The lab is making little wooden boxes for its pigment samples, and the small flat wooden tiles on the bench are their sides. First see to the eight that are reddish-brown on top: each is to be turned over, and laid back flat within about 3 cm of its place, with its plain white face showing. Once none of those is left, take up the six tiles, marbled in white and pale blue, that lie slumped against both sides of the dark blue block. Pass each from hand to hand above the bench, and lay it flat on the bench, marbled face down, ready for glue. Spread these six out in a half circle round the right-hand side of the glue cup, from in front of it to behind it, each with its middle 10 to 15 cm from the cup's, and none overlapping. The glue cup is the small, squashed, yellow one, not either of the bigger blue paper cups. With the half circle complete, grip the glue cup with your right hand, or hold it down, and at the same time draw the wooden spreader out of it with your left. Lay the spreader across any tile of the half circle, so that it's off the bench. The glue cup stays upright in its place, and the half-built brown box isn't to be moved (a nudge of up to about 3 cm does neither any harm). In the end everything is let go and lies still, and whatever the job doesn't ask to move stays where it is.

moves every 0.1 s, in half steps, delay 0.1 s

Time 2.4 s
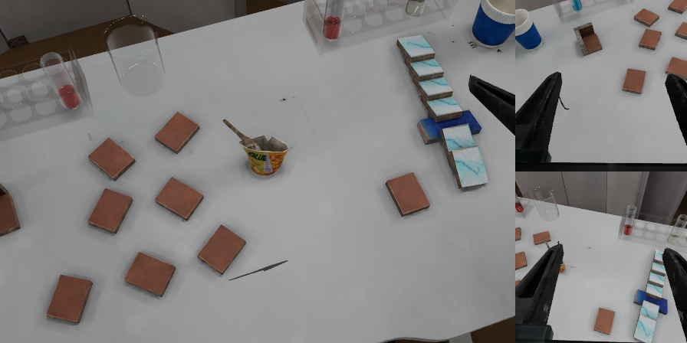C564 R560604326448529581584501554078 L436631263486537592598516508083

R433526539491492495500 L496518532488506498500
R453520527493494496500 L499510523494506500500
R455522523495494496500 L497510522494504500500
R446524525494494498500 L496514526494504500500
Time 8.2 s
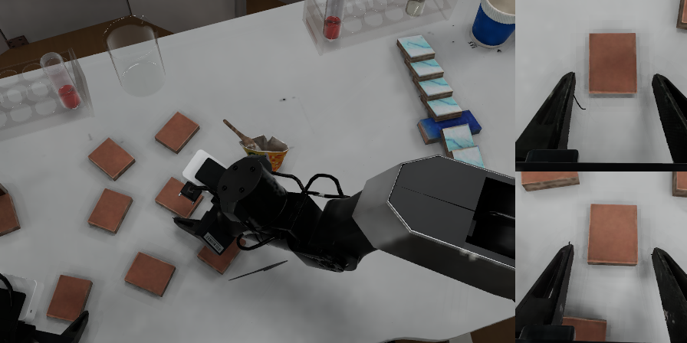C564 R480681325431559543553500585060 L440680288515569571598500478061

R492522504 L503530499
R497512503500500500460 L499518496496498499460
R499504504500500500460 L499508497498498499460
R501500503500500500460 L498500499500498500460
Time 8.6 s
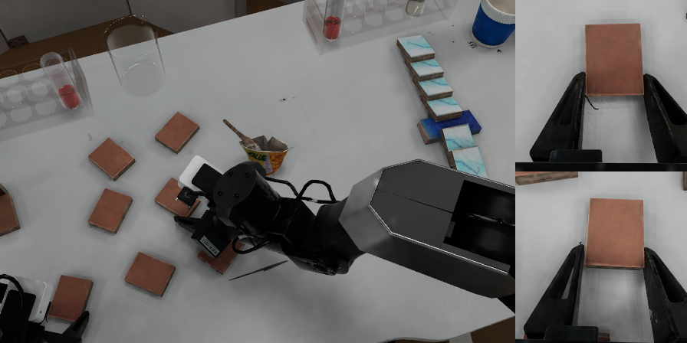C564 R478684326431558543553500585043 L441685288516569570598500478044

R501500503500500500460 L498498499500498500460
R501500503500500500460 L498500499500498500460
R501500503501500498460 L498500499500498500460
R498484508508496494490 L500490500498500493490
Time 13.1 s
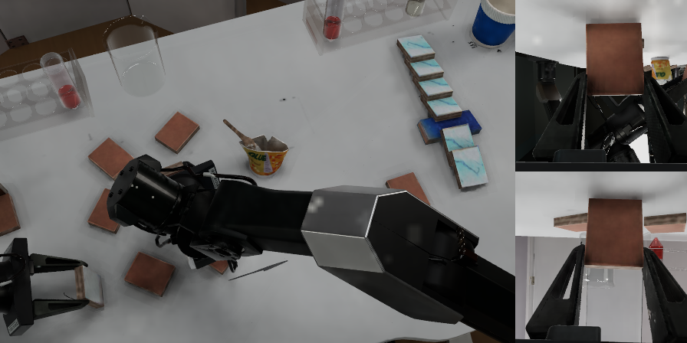C564 R473674333470564571408499461043 L448674294578559518478499598043

R513522466487500494500 L465518491495500515500
R512528468482498490500 L465526491493500521500
R515534467480498489500 L465530491494500525500
R509532478486498491500 L477524495494500517500
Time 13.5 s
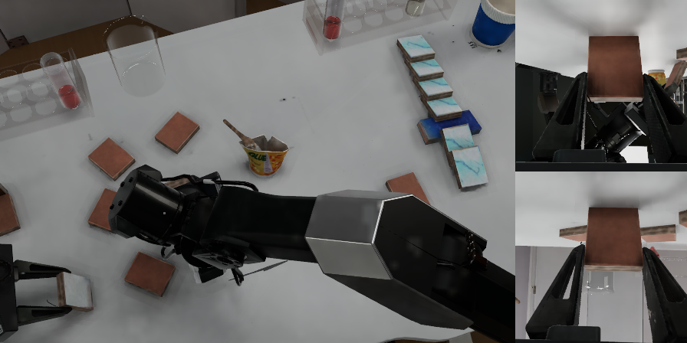C564 R475675329471569566408499461043 L442676292573567517478500597043

R509536480484498491500 L484522497494500517500
R509540480480498489500 L482526496495500522500
R508542482482500490500 L485524495495502522500
R506538487486500491500 L493518496496502513500
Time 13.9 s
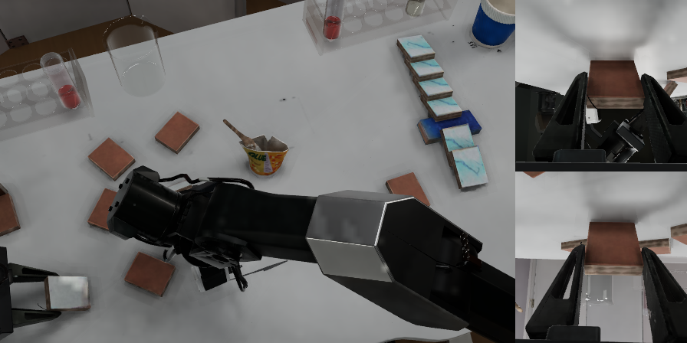C564 R476677325474576560408499461043 L438680292563576515477500597043

R506538489486498491500 L495518496496502513500
R506542487483498493500 L493522496495502515500
R507544490482500492500 L495522496494502517500
R507544490482500490500 L495522496494502519500
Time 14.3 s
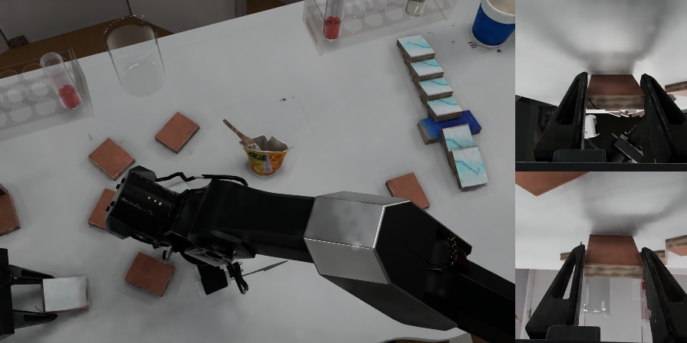C564 R476679323476581554408499460043 L436682292556582514476500597043

R504536493487500494500 L499516497496502511500
R503528497492502498500 L503510497
R506522500495502496500 L503508497
R506518502 L503506497
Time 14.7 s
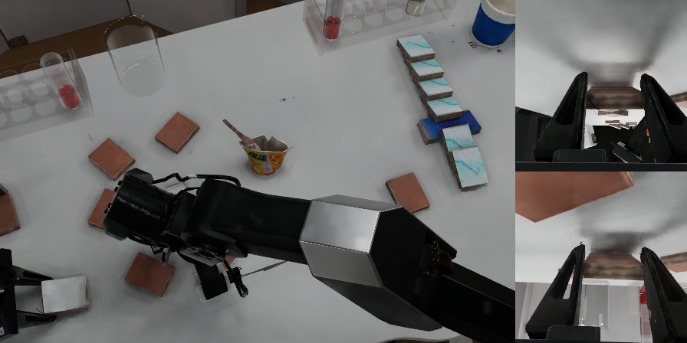C564 R476682322477583550408499460043 L436683292552584513477500597043

R506518502 L503506497
R504516501 L503506497
R503512503 L501506496
R503508503 L501504498
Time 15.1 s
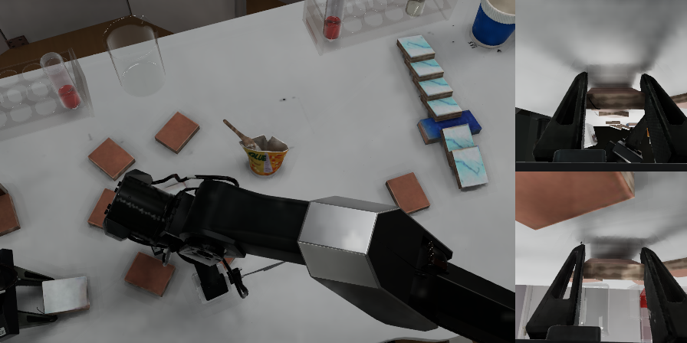C564 R476683322478584550408500460043 L436684292552584513477500597043

R503506503 L501504498
L501504498
hold
hold
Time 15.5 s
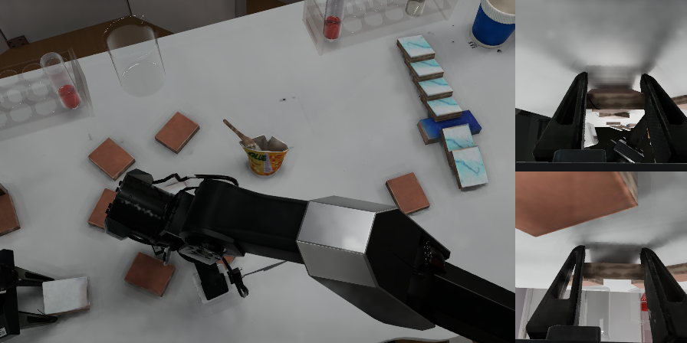C564 R477684322479584549408500460043 L436684291552585512477500597043

hold
hold
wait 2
R500498500500500500517 L500498500502500501519
R500498500499500502517 L500498500502500501519
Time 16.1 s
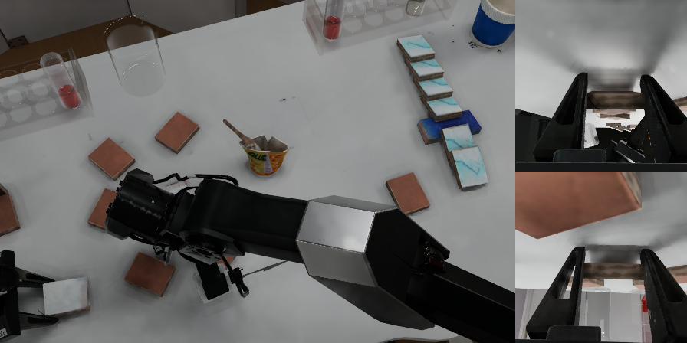C564 R477684322479585549408501460046 L436685291552585512477501597046

R498498499501500503511 L499498502502500501511
R499498497 L499498504
R497496497 L499498504
R497496497
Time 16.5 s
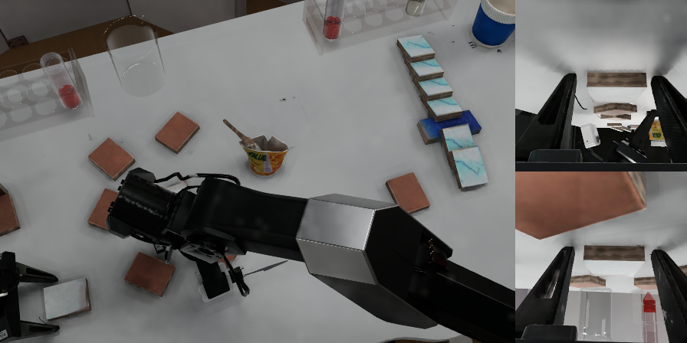C564 R477685323479585549408500461060 L436685291552585512477500597060

hold
R509474490500502506500 L503470509506500500500
R521452481499506510500 L508444515512502502500
R538446466498508512500 L516432535520502502500
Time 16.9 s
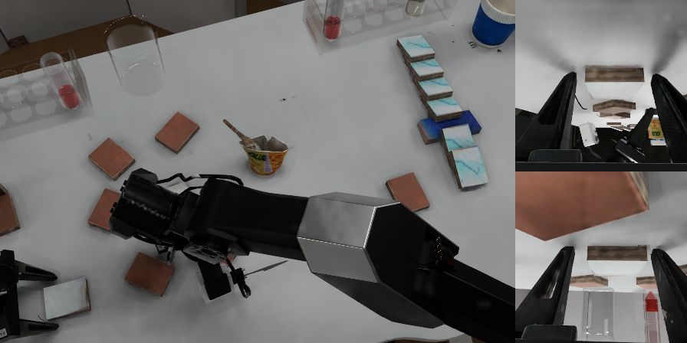C564 R480682322479585549407498463060 L436681292551585514478497597060

R542452455499506516500 L525436546525502502500
R553466446500506515500 L528442549526504504500
R556476444499508516509 L532460557530506505500
R552482449499508516509 L533478561530506505500
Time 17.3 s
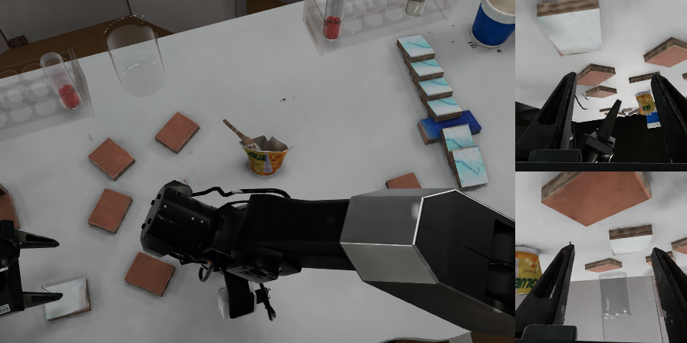C564 R488675313471582550406486470064 L441670302548583528480479596060

R543488459498506512505 L531492548522504503500
R533496469498506512507 L525506533520502502500
R524500476500506515506 L519514525520502504500
R521502480500506513500 L517516518516504503500
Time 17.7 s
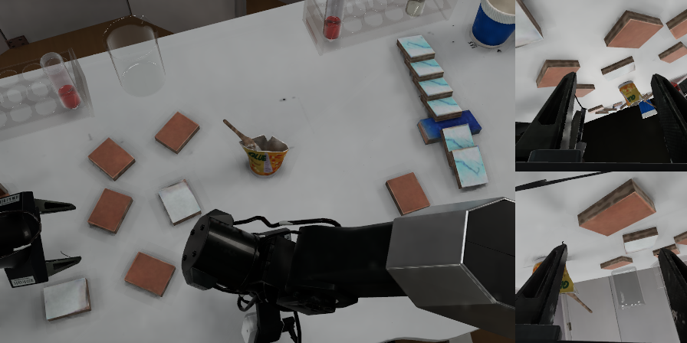C564 R494675307467580550406477474072 L445670310547579540482465592060

R518502483499504510500 L514512515514504502500
R509498490 L508508509508500502500
R504496495494514513500 L506510502506500502500
R499494497490526526500 L505512504510502503500
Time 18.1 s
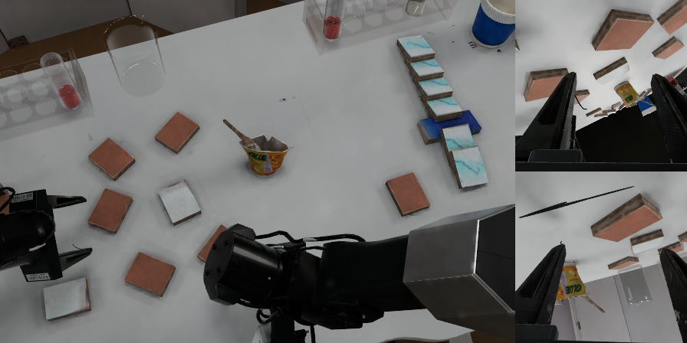C564 R497676305464578551407469482074 L447672314545576546484456588060

R499496497487526527500 L505516504511502504500
R499496497487526527500 L505516504511500504500
R498494499487526527500 L505516504511500506500
R500496500492518518500 L504514501507502504500
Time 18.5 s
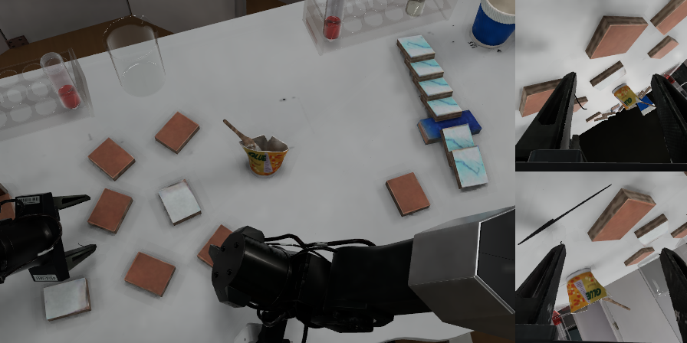C564 R497675305459575551414450505074 L448674315543573553486447584060

R501496498477538539500 L503508499529530528500
R499496497463564564500 L501504498552558553500
R501496498456568572500 L502504494558566563500
R503496499452566571500 L501502496556564566500
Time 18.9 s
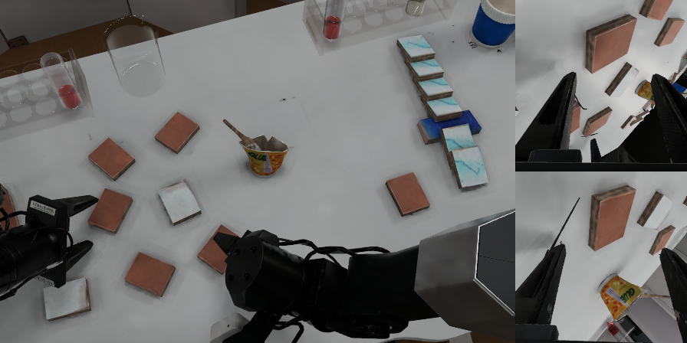C564 R496675304452571551442430542074 L448675316540569560524429566060

R504498499448562569500 L501500496555560570500
R501496503448562571500 L503502497555560572500
R503498503444560570500 L504502495554558574500
R502500501442556570500 L501502496553556576500
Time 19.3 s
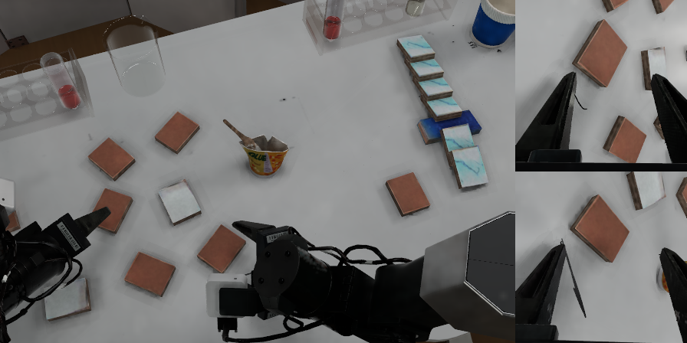C564 R496674304440562551509443581074 L448674316535561571581442510060

R504506501436554568500 L500508494548552580500
R504506499434552567500 L499508496547548582500
R506504502465530537500 L504508495525528546500
R504506501493506508500 L502508494503506509500
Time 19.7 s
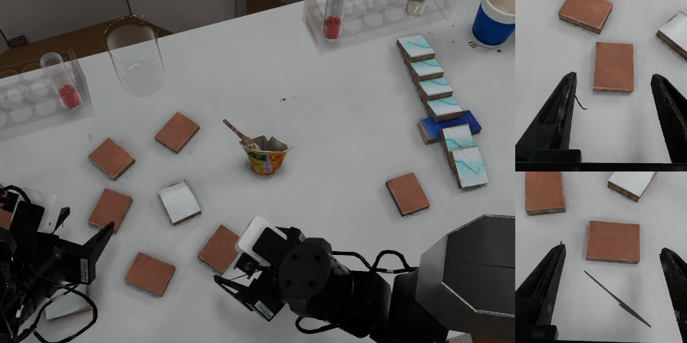C564 R496674304431553549557497582074 L448674316530553580594497466060

L501504498
hold
hold
hold
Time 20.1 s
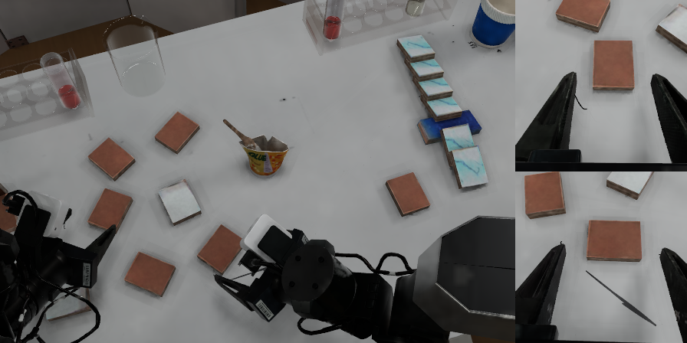C564 R496674304431553550558500581074 L448674316530553580594499465060

hold
R491518508 L505520510495502503500
R482536517 L512538523492500504500
R482544517 L512542523491500503500
R485538514 L510540514491502503500
R489528507 L503530509
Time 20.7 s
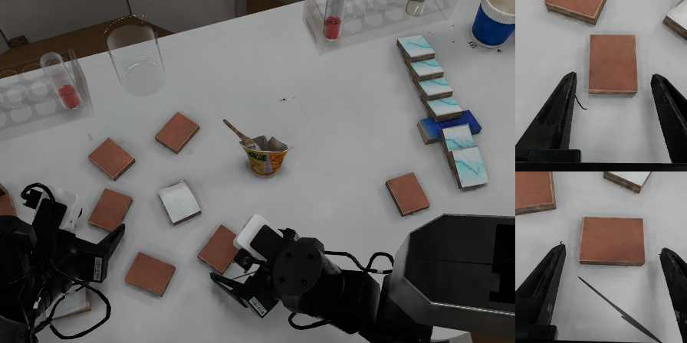C564 R494681307431553550558500581074 L450681319529558576594500465060

R492524504 L503526505
R495512503500498500460 L501516503500500500460
R496502501500498500460 L501506503500500500460
R499500502500500500460 L499500502500500500460
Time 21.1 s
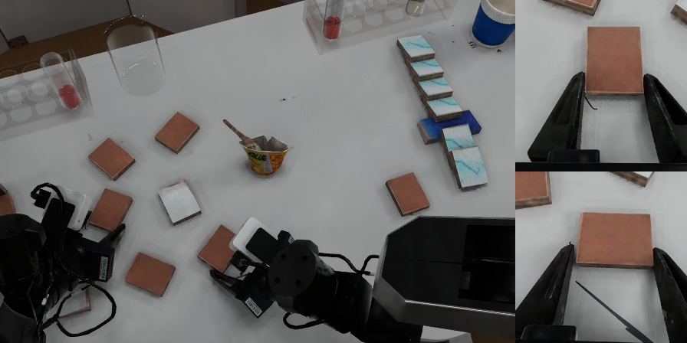C564 R493684307431553549558500582057 L450684320529559576593500464044

R497500501500500500460 L500502500500500500460
R497500501500500500460 L500502500500500500460
R497500501500500500460 L500502500500500500460
R499486504506498494490 L503484503496496492490
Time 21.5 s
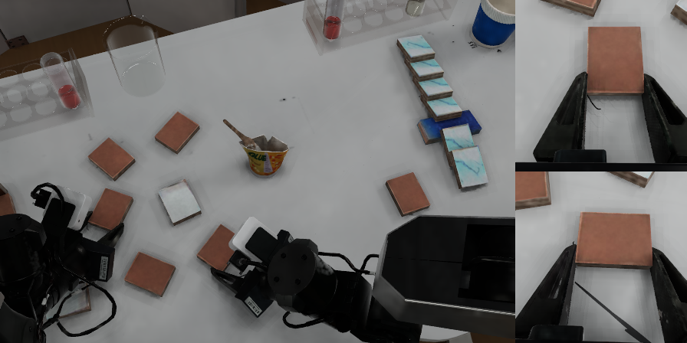C564 R493684307431553549558500582055 L450684320529558576593500464042

R498472506513494487490 L509468505492492485490
R494460513517492480490 L521452513488490477490
R487448521521492481490 L531438527492488474490
R481444527521492481490 L536440531493488475490
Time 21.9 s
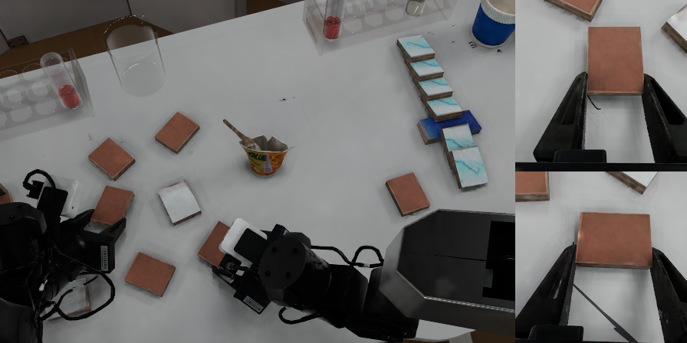C564 R492680309435557551551483584055 L453678321531561573595483474042

R480452529521492481490 L537450529491488476490
R487468521541474458490 L524470518474472452490
R494482511560456437490 L510482509459454426490
R496490501561450429490 L499492502450446419490
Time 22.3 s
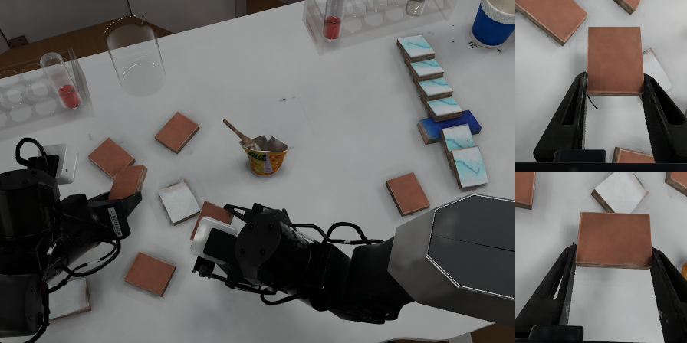C564 R491675314444561557522445581055 L459673324539562568584446501042

R495492496557448426490 L493494502447446422490
R494492494554444425490 L495494503446446426490
R493492496550444424490 L494496504444444427490
R495494496546442422490 L497498503439444430490
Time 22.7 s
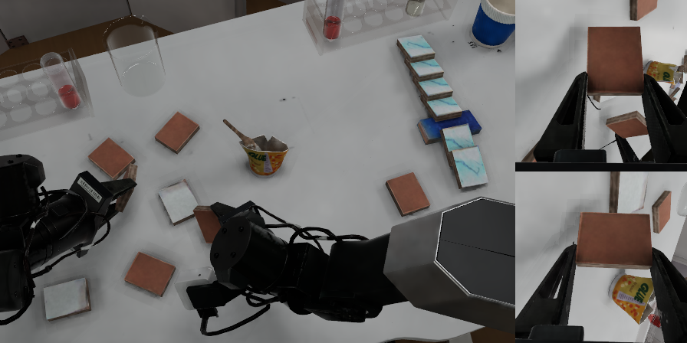C564 R491674314455565561463424553055 L459672324547564560541423550042

R493496496544442422490 L497498503436446431490
R495496496542440421490 L496496505435444435490
R495498496539440418490 L494496504432444436490
R495496496533440416490 L497496503429444439490
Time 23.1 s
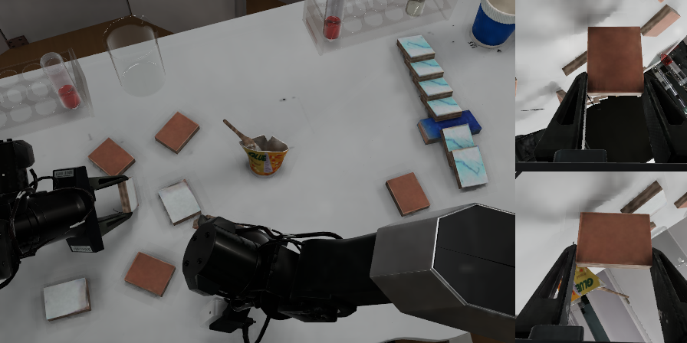C564 R491675314469568566408462495055 L460672324558565549470461587042

R493496496531438416490 L494496504426444443490
R492494498517466453490 L494496504460468468490
R493498496503492490490 L494496506492492491490
R495496496 L497496503
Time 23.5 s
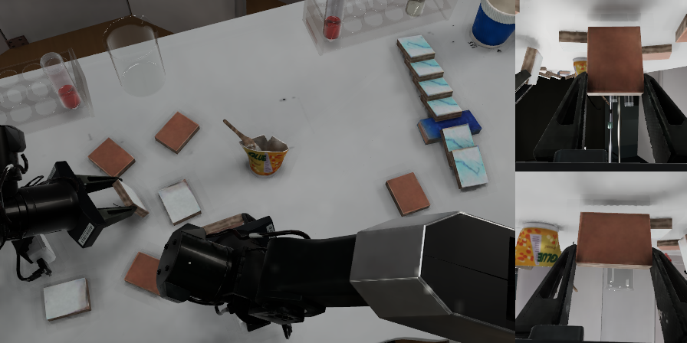C564 R491674314477570568406500467055 L459672324563565543444500583042

R497498497 L497496501
R499496497 L497496501
R499496497 L497496501
R499498497
hold
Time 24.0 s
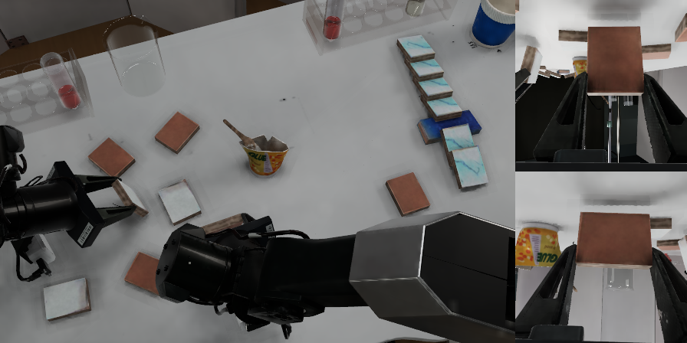C564 R491674314477570568406500467055 L459672324563564543444501583042

hold
hold
hold
R497504510502500501508 L498512499500500500508
R492512518 L496524499
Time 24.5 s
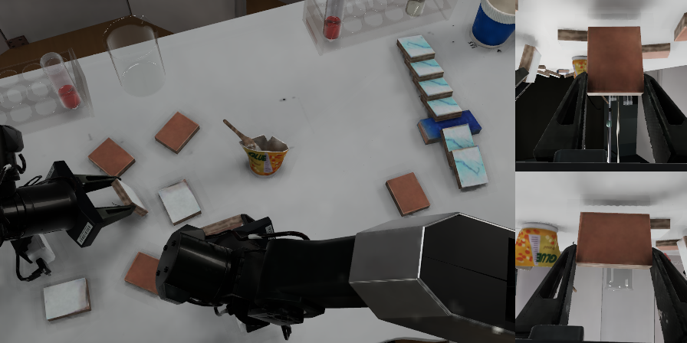C564 R490674314476569568406500466055 L459672325563564544444500583042

R492520525 L487528489497500503500
R495526528 L477524480494502504500
R501524511496502499500 L471518478493500508500
R507522490 L469522478489498513500
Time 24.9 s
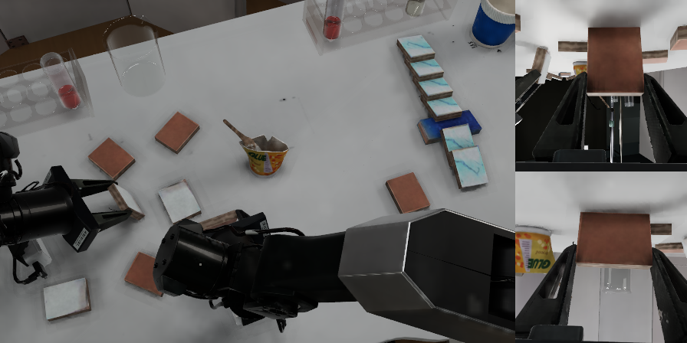C564 R489677317475569568406500466055 L456675323563565543445499583043

R510522476492502498500 L471528478486498517500
R514526471487500494500 L471532478484498518500
R515530467483498488500 L473538479483498520500
R515530467481498488500 L476538482483498522500
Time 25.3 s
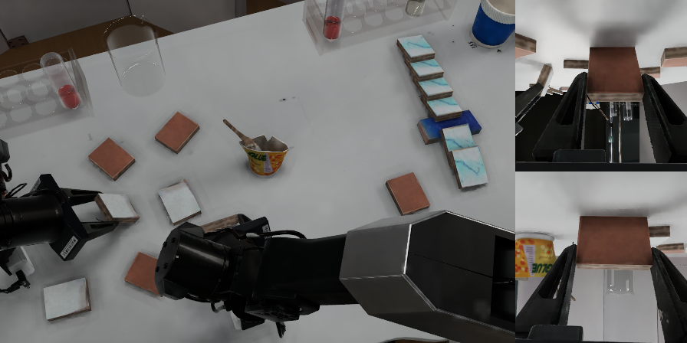C564 R490678315476571566405498468055 L452677320557573539444499583043

R512528476486498491500 L485530487487500515500
R511528480486498491500 L492526491489502513500
R511530478484498491500 L492526491489502513500
R511528480482498490500 L494526492489502515500
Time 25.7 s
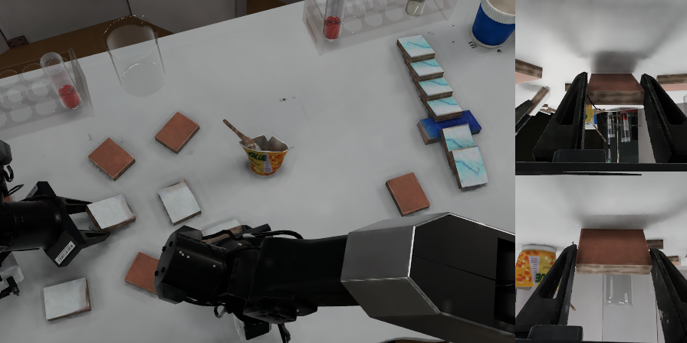C564 R491679311478576561405498467055 L449681318549580534443500582043

R509526484486500491500 L496522492490500511500
R509528486484500491500 L500514494494502506500
R509528484480500489500 L502510494
R508526488482500492500 L502508494
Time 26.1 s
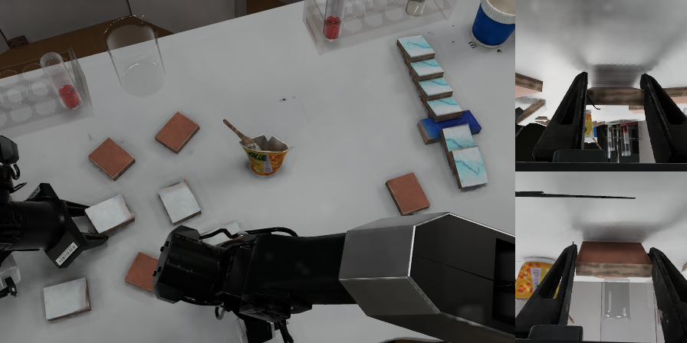C564 R492681308481583552406499466055 L448684318545584531443500582043

R506520494489500494500 L503508497
R505518497493500496500 L503508497
R505516497 L504508495
R504514499 L501504496
